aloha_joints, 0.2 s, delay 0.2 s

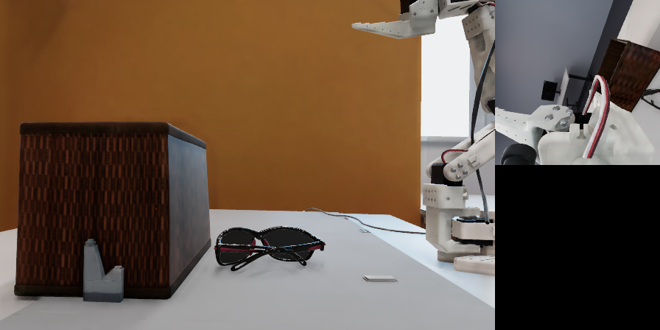R joints -6 -54 -21 84 17, 141 20 318, 98 10 -17, -13 -28 -95, 100. Camera 233 565 112, 9 -100 1, -100 -8 2
[-0.105, -0.945, -0.362, 1.461, 0.305, 0.88]

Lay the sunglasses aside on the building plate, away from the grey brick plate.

[-0.134, -1.067, 0.093, 1.397, -0.238, 0.59]
